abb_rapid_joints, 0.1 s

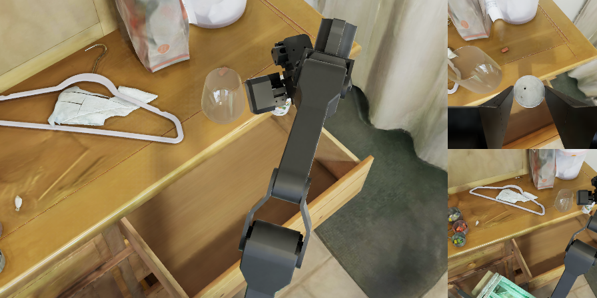R joints -2 122 119 -53 -24 -29, 536 55 122, 52 39 -76, 57 -82 -3, 38. Camera -116 -21 950, 50 15 -85, 29 -96 0
MoveAbsJ [-1.6,122.1,119.1,-53.1,-23.9,-28.7], vmax, fine, tool0;
g_MoveTo 37.5;

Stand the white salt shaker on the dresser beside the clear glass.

MoveAbsJ [1.6,128.0,127.1,-52.9,-22.2,-25.0], vmax, fine, tool0;
g_MoveTo 0.0;
